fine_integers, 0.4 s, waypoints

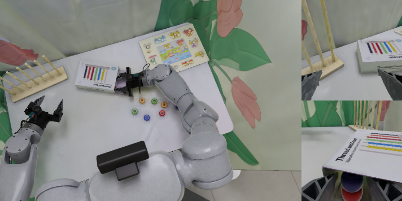R 439 4 37, 20 95 -26, 98 -21 -1, 36. L 415 257 147, 77 -45 -46, -50 -87 0, 78. Camera 25 -47 1195, 24 -8 -97, -31 -95 0
43915,422,3685,-15705,-12685,-12024,3606,41459,25653,14721,23925,-6404,14486,7840

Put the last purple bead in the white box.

40174,-9944,4609,-17186,-13484,-11202,3506,41458,25654,14715,23926,-6404,14484,7839
